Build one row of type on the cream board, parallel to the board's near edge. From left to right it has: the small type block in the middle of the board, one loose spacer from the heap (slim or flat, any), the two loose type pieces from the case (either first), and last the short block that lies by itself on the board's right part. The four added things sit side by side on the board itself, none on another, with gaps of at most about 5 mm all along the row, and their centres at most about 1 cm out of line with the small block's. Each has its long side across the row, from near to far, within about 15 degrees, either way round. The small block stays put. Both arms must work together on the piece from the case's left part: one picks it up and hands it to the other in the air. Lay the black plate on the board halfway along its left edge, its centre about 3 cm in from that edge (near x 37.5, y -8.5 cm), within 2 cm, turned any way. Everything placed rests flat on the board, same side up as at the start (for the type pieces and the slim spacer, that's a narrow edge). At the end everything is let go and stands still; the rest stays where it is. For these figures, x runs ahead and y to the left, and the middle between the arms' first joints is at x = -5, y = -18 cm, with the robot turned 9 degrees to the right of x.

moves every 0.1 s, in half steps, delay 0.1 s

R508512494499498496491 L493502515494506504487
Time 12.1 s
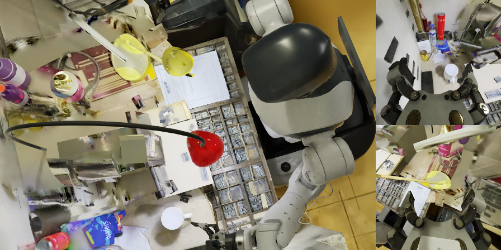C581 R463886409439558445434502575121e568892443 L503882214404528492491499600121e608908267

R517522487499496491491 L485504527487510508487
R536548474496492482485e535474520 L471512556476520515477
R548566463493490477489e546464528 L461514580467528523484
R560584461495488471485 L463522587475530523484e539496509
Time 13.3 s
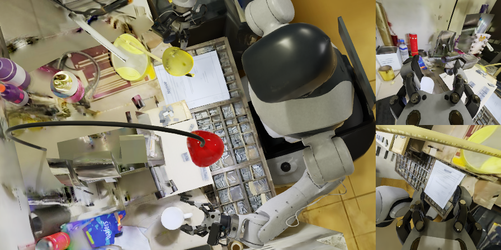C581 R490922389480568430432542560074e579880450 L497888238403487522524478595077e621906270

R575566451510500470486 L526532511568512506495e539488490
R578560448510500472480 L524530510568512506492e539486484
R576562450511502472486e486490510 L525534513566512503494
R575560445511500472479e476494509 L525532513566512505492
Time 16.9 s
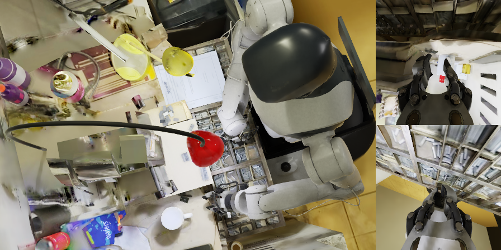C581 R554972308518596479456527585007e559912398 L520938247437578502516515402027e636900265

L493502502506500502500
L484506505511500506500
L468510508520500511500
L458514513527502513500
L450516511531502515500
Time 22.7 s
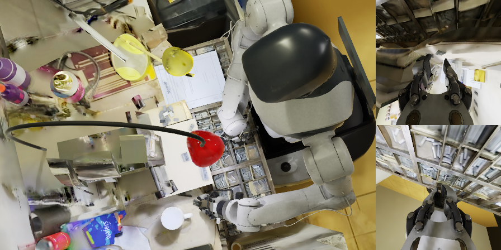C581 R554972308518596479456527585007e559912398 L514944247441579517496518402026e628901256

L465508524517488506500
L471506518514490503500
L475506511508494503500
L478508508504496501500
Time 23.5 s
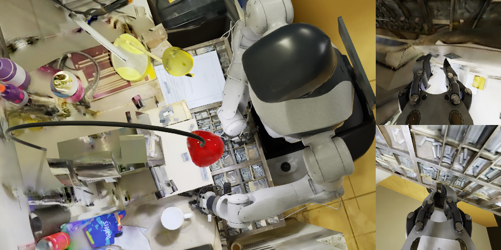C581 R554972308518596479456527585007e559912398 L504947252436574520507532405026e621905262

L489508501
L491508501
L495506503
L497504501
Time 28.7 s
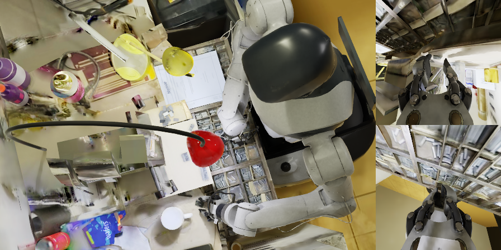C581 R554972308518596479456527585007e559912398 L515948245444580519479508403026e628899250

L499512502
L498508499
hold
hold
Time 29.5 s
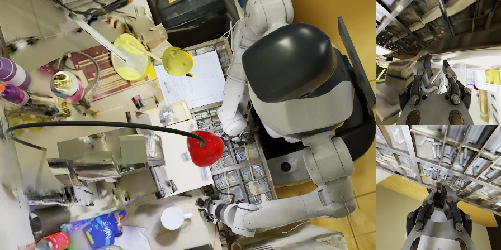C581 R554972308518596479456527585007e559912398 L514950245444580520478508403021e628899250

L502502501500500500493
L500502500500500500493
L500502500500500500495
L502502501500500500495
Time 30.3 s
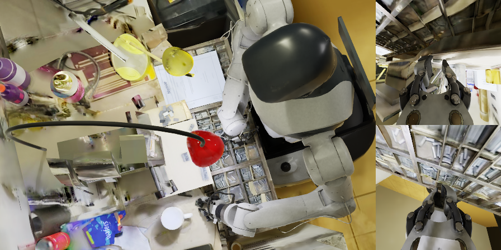C581 R554972308518596479456527585007e559912398 L514950245443580519477508403019e628899250

L500496500
L498490499
L494478498502492501500
L491466495501484503500
L491460497503476505500
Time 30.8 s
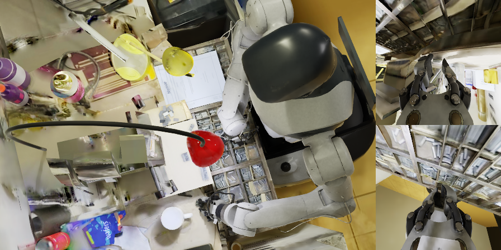C581 R554972308518596479456527585007e559912398 L514948244444581518481509402019e628899251

L492460497504468508500
L494460500506464508500
L496460499506464508500
L494452500506468508500
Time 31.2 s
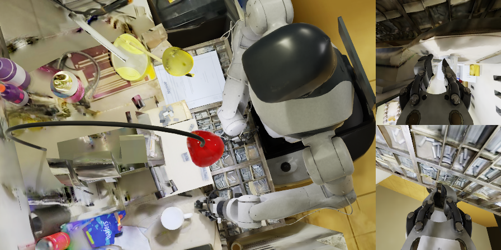C581 R554972308518596479456527585007e559912398 L513941243438578506505511401019e629901258

L491446501504472508500
L483424507498484512500
L477406513496494513500
L470402528496498513500
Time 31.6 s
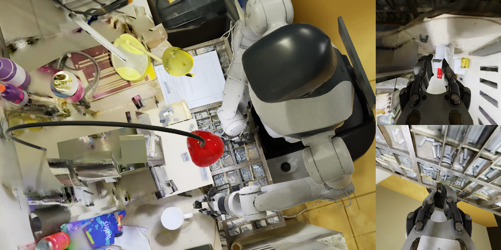C581 R554972308518596479456527585007e559912398 L512929244434575496520513403019e628903264

L466406544494502513500
L467438561498504506500
L467464567504502501500
L474480552e466504487
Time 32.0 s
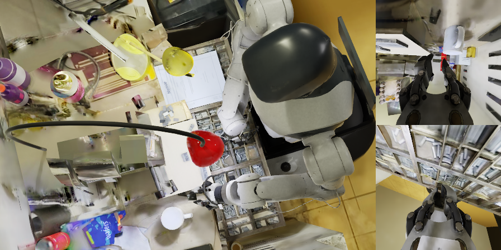C581 R554972308518596479456527585007e559912398 L507915253431572494520512403019e621905264

L476496547504502499500e472502482
L478512546506502496500
L483510532505502497500
L488508517503502499500
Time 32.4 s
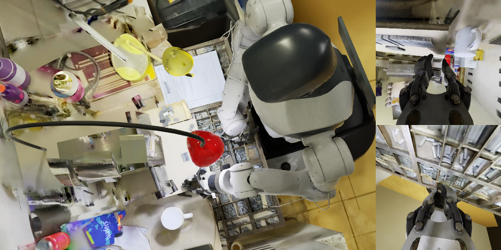C581 R554972308518596479456527585007e559912398 L503916263433574498519515403019e615906263

L492512512503500499500e496498486
L493510508e500496481
L496506501
hold
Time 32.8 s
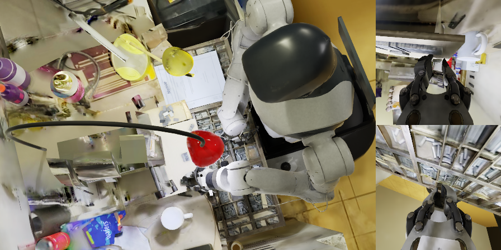C581 R554972308518596479456527585007e559912398 L501919265434575500519517403019e614906262

hold
L499498497499500502514
L499498497499500502508
hold
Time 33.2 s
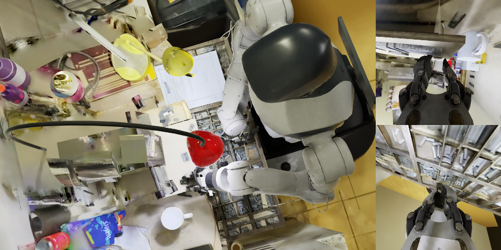C581 R554972308518596479456527585007e559912398 L501919265433574499519517403025e615906261

hold
hold
hold
L500492500
L501488498
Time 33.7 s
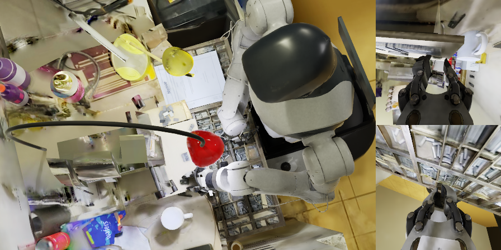C581 R554972308518596479456527585007e559912398 L501919265433574499519517403027e615906261

L501476492499500504500
L503470486500498506500e503492472
L503474486499498508500e509490467
L501480485496500507500
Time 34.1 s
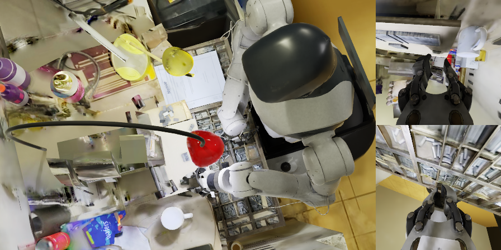C581 R554972308518596479456527585007e559912398 L502914263431572499519517403027e615905258

L503492492
L501498498
hold
hold
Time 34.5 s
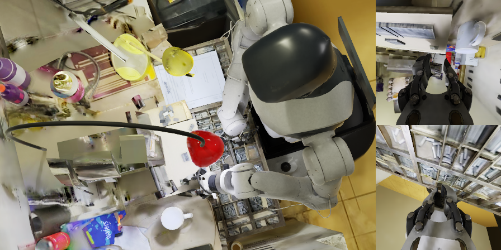C581 R554972308518596479456527585007e559912398 L502913262429571498519516403027e616904256

R502508501502502501500
R503518503506502502500
R507534504512504502500
R509540505514504503500
R505532504509502503500e522502478
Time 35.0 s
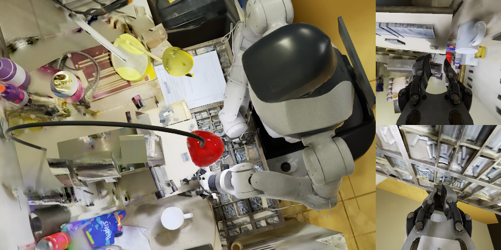C581 R554977309517597484458522588007e560913396 L502913262429571498519516403027e616904256

R502526501508502503500e527502482
R508524501507504498500
R508520503506502500500
R503516503
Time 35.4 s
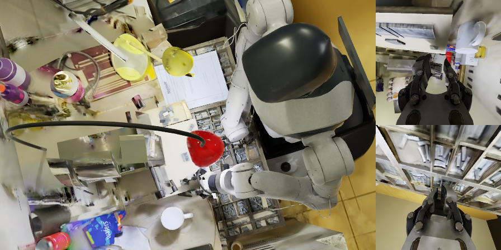C581 R555982309515598489459517589007e563913392 L502913262429571498519516403027e616904256

R504512501502500501500e527500488
R504510501e532500487
R509510499501504496500
R504510499
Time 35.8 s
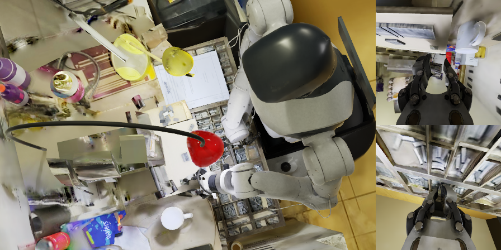C581 R555984310514599491458515590007e567913391 L502913262429571498519516403027e616904256

R502510501
R502508501e525498489
R500508500e527498488
R500506500
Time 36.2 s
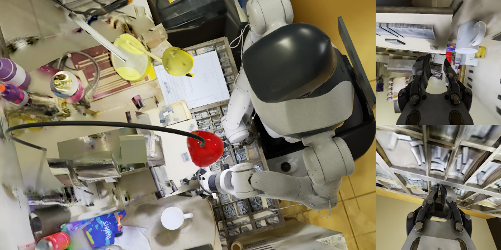C581 R555986310515598491459514590007e569913389 L502913262429571498519516403027e616904256

hold
R497500501502500501493
R497500501502500501493
hold
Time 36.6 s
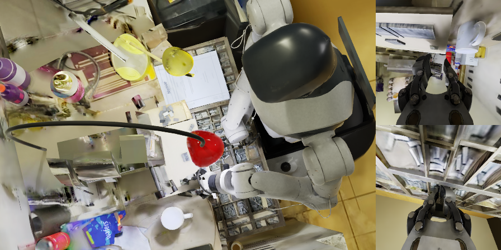C581 R555987310515598492460514590002e571913389 L502913262429571498519516403027e616904256

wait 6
R500494500 L507502485502500501495
R500490500 L514504471504498501495
R499470497494498500499 L526510441503498503493
R497452497488496498499e518498515 L537516422505498504493e565476482
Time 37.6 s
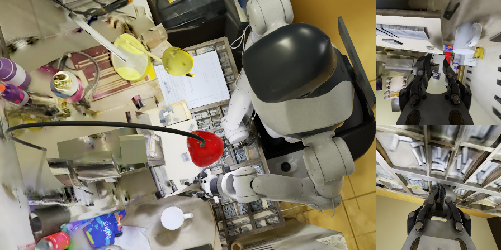C581 R555986310515599492460514591002e571913388 L503913260429570499519518403023e618904256

R494434500482490498499e516498527 L551538418503494497493e570472486
R496424505479486495499 L556554428501494492493
R490420522483476501499 L561576451499496483493
R478422541488468511499 L563590464499494478495
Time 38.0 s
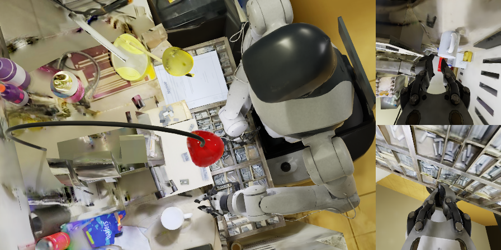C581 R555972308519596480455527585002e569913394 L511919246429570500520521404014e631899254

R470422553491464514499 L565594477498496476500
R478416554494464511499 L565594484498496476500
R472410558496464511499 L565594490498496476500
R470406559496464511499 L566596497496498473500
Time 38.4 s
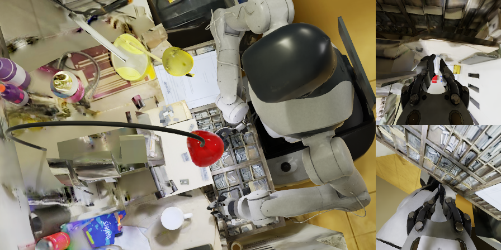C581 R553953317521595477433531567002e537904409 L525940240442582496527515405008e639895256

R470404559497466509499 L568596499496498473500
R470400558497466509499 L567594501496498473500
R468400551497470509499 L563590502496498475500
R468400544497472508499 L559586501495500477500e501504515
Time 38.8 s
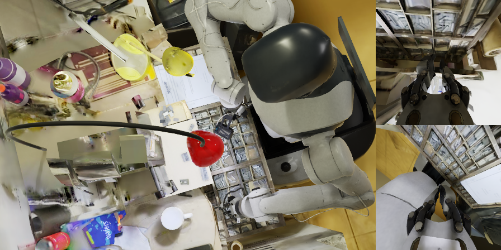C581 R550932328523595480417530548002e515886414 L539959239458591492531506405008e643894257

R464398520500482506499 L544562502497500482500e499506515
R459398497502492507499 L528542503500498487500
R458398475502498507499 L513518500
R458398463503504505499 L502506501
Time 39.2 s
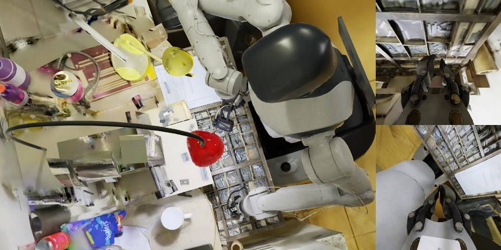C581 R545912331524596484412528538002e502867413 L547970239469594490532501405008e643894259

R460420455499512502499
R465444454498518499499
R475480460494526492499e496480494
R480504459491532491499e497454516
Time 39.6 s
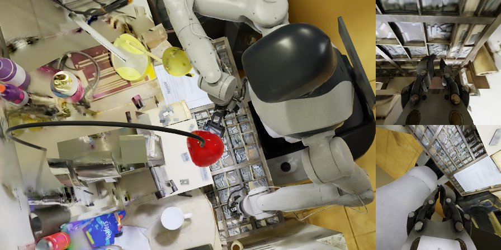C581 R538898323523596481417529547002e497853407 L547971239469595490532500405008e643894259

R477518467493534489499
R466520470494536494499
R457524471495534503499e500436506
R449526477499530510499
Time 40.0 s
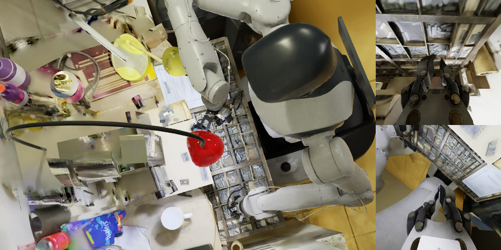C581 R534901314523592468433538563002e496843409 L547971239469595490532501405008e643894259

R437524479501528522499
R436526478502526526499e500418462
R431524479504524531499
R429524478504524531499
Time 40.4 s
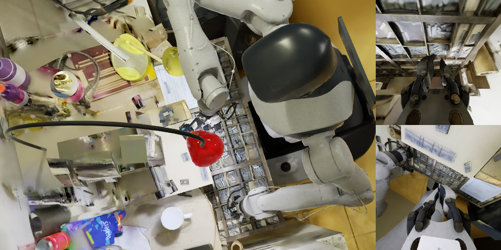C581 R523905310505593465442532575002e496831406 L547971239469595490532501405008e643894259

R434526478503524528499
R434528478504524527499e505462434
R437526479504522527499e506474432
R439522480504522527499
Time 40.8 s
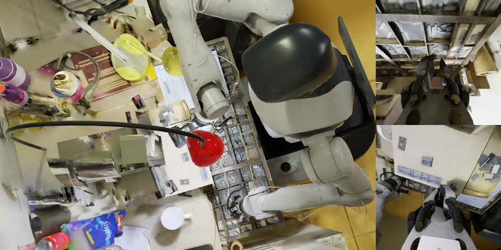C581 R508910305479592468452519586002e496822394 L547971239469595490532501405008e643894259

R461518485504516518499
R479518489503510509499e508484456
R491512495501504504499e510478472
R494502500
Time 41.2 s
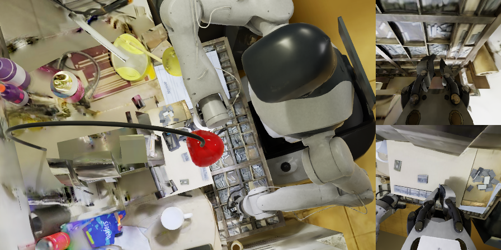C581 R499914302463589473461511591002e497820384 L547971239469595490532501405008e643894259

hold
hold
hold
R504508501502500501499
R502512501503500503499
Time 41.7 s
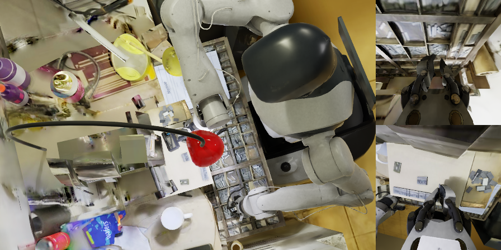C581 R498914301461588473461510591002e498819383 L547971239469595490532501405008e643894259

R504522501505500504499e515476463
R503528503507500504499e520470452
R497520503507500504499
R498516499
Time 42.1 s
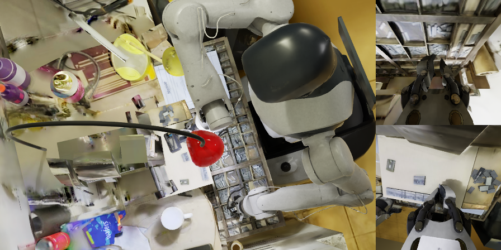C581 R498918302459588477461506592002e500815376 L547971239469595490532501405008e643894259

R498512499e517476474
R502510501e523466470
R499504504
R500504506
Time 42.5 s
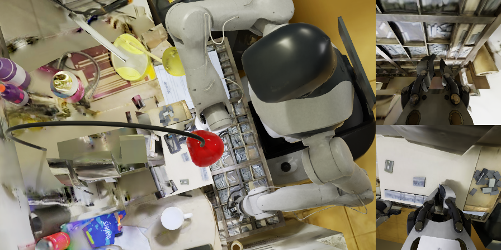C581 R498919301458588476461506592002e503812372 L547971239469595490532501405008e643894259

R501506504502500501514
R503506505502500501506
R503504505
R503504505
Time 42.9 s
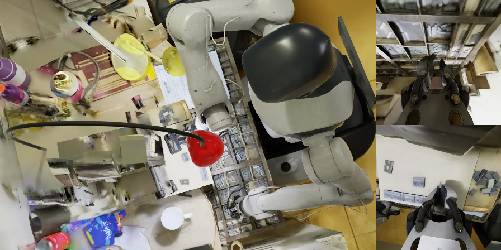C581 R498919301457587477461505592008e504811371 L547971239469595490532501405008e643894259

R503504503
R503504503
R503504503
R503498503
R503492503
R503484511501508496500e520464496
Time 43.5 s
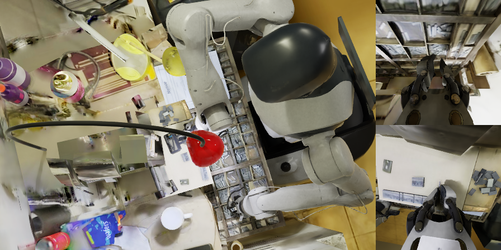C581 R498919301457588477461505592005e504811371 L547971239469595490532501405008e643894259

R496476518499514496500e526454498
R488478530501522498507
R487488540502530494507
R484494541501532490508
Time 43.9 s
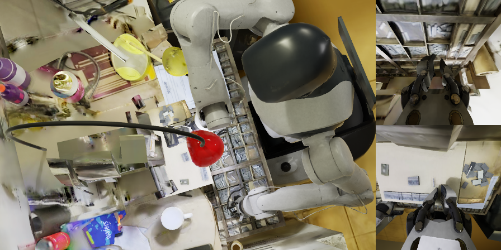C581 R498917306459589482471505595006e507805371 L547971239469595490532501405008e643894259

R480496542501534490500e508480515
R476496540501534490500e511480512
R474496533501528490500
R480498523501520492500
